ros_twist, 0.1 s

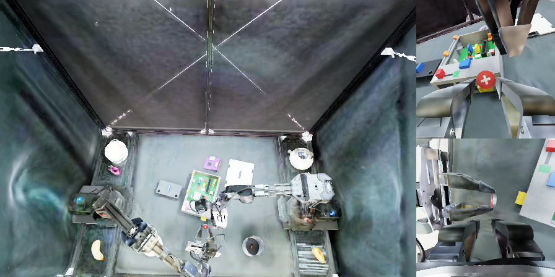R -93 -38 127, -45 26 -85, 89 6 -45, 17. L -108 -1 93, 95 -8 -29, -17 -95 -28, 23. Camera -227 6 1251, 45 -1 -89, 2 -100 2

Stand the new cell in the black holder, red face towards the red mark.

right_twist: {linear: {x: 0.011, y: 0.024, z: -0.010}, angular: {x: -0.02, y: 0.12, z: -0.16}}
right_gripper: {position: 0.018}
left_twist: {linear: {x: 0.000, y: 0.000, z: 0.000}, angular: {x: 0.00, y: 0.00, z: 0.00}}
left_gripper: {position: 0.009}
